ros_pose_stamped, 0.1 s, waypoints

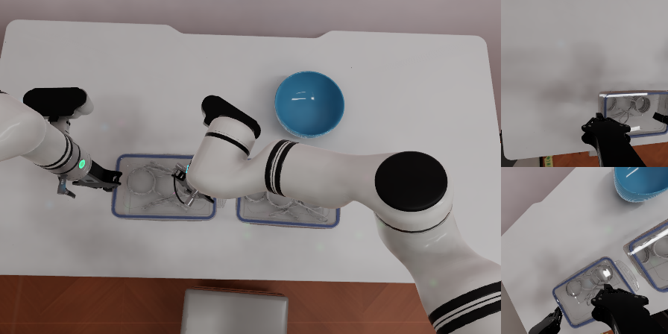R 313 85 78, 5 23 -97, -50 -84 -22, 0. L 316 248 65, -6 -10 -99, 0 -100 10, 0. Camera 160 -8 846, 25 -2 -97, 2 -100 3
right_pose: {position: {x: 0.3132, y: 0.0847, z: 0.0780}, orientation: {x: -0.959, y: 0.259, z: 0.005, w: 0.117}}
right_gripper: {position: 0.0000}
left_pose: {position: {x: 0.3160, y: 0.2477, z: 0.0651}, orientation: {x: 0.998, y: -0.001, z: -0.028, w: 0.049}}
left_gripper: {position: 0.0000}

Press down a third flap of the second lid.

right_pose: {position: {x: 0.3131, y: 0.0835, z: 0.0770}, orientation: {x: -0.960, y: 0.257, z: 0.003, w: 0.114}}
left_pose: {position: {x: 0.3177, y: 0.2538, z: 0.0830}, orientation: {x: 0.998, y: -0.001, z: -0.025, w: 0.056}}
